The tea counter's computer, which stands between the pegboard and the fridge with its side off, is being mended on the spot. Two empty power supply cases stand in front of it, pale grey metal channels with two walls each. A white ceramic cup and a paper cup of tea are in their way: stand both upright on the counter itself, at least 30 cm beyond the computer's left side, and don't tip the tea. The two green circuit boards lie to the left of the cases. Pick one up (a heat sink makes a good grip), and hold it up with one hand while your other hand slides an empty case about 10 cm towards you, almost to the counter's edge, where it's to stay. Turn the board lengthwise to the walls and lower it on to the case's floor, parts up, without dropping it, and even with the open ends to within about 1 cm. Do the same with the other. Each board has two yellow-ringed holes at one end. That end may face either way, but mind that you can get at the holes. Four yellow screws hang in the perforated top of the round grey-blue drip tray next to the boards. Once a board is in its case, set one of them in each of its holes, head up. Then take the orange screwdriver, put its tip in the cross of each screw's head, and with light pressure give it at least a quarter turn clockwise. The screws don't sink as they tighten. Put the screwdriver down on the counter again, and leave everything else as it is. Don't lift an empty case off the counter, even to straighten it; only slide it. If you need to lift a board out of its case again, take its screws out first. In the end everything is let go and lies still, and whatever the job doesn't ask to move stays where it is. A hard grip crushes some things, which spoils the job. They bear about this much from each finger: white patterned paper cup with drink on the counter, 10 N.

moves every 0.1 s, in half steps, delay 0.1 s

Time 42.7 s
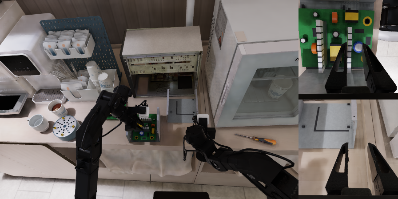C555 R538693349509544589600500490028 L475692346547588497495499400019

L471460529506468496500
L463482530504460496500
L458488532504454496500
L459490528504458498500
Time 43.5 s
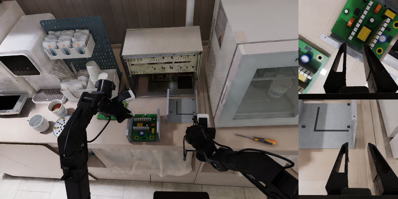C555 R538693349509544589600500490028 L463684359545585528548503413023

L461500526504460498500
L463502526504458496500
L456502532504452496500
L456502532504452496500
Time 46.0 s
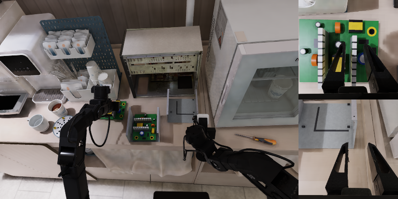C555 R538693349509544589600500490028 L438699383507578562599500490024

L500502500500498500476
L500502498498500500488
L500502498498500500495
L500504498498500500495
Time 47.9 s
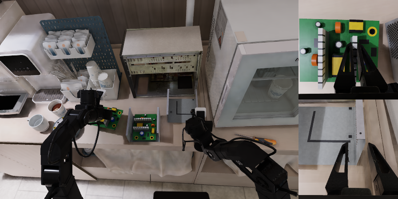C555 R539699361508544589600499491025 L436686363518582554595499470006

R500498502500500502477 L492440458510536498495
R500500500500500502485 L492446466510534498495
L494444468512542497495
L494440464512548497495
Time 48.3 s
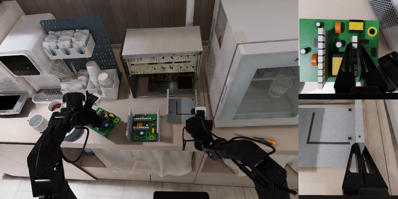C555 R539699362508544589600499491003 L435679352536582545580498441006

L493446474510536498495
L493456486510526498495
L498472500510514498495
L500480508508504498495
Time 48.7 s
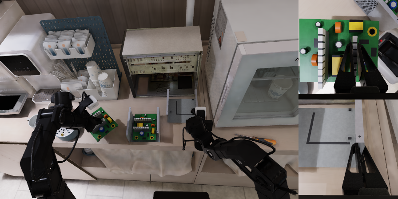C555 R539699362508544589600500491003 L434674346545581538567498426006

L502482510508502500495
L502482508508502500495
L502482508510502500495
L502482508510502500495
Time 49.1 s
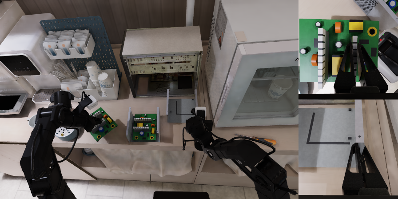C555 R539699362508544589600500491003 L434674347545581538567497426006

L502484506508500498495
L502490502
L500494502
hold
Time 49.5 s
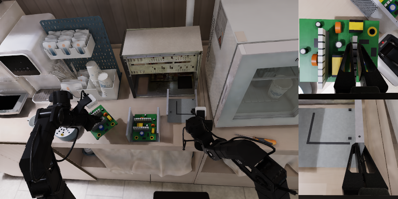C555 R539699362508544589600500491003 L434672347546579541566500425006

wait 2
R499500488
R497502476
R496504458500498498498
R491504446
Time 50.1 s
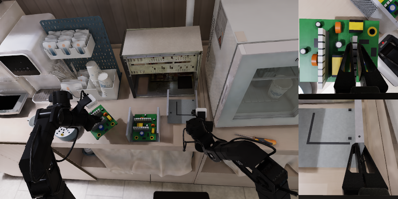C555 R538699358507543590600501492003 L434672347546579541566500425006

R491506442
R491506442498498498498
R491506442
R491506440498496498498
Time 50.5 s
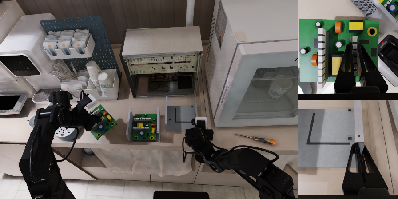C555 R536699348506543590600501493003 L434672347546579541566500425006

R493506442
R495506444498496498498
R496506456
R496506464
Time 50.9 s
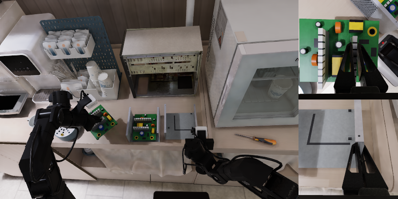C555 R535699339504543590600501495003 L434672347546579541566500425006

R499506480
R501506488
R504506496
R504506496
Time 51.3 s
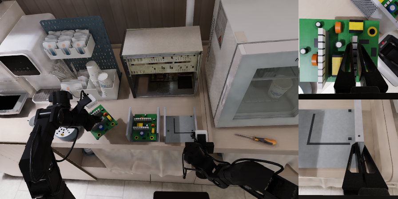C555 R534699337504543590600501495003 L434672347546579541566500425006

R504506496
R504504496
R504506496
R502504496
R502504498
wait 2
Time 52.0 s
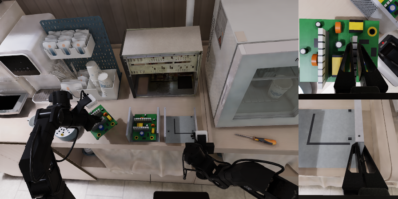C555 R535699337504543590600501495003 L434672347546579541566500425006

hold
R502502500498500498514 L524500495500508502495
R502502500498500498512 L545500488500514502495
R500498500500500500519 L581500480500524500495
R496488504502500502511 L605500473500530500495
R495482488502500502506 L621502470500534500495
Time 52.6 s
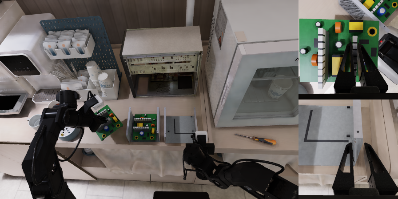C555 R535701336505545589600499495020 L444672345549579536559500419006

R497478470 L627502468500536502495
R493464448 L629502468500536502495
R495458434 L629502468500536502495
R528448428498496500500 L627502470498536502495
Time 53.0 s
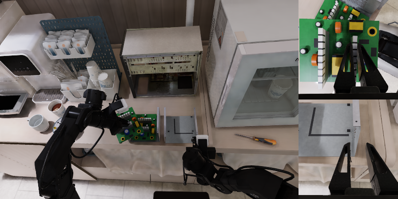C555 R535697329505545589600500494023 L468672339556579524539501408006

R567442429494494500500 L627502470498536502495
R601438435492496502500 L627502470500536502495
R609440440490496502500 L629504470500536502495
R617442444490498502505 L615504472500534502495
